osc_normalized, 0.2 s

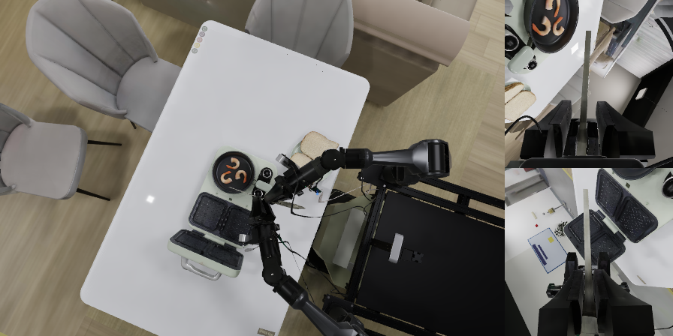R 417 -4 275, 50 78 -37, -58 -2 -82, 9. L 440 15 259, 51 -79 -33, 57 2 82, 30. Camera 465 22 1137, 5 -11 -99, -92 -39 0

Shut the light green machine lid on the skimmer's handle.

[-0.008, 0.026, -0.032, -0.090, -0.027, 0.021, 1.00, -0.058, 0.099, 0.034, -0.001, 0.002, 0.000, 0.27]
